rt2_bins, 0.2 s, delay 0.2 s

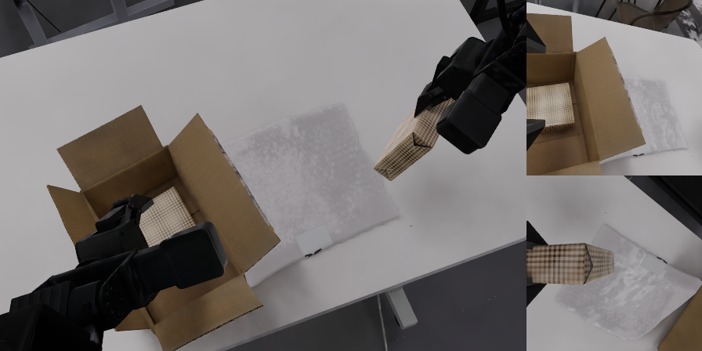R 492 -277 201, 18 26 -95, 75 59 30, 22. L 436 104 214, 55 -36 -75, -83 -12 -55, 64. Camera 144 62 926, 41 -13 -90, -30 -95 0

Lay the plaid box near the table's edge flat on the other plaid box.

0 125 150 136 145 124 124 213 120 126 151 118 121 114 99
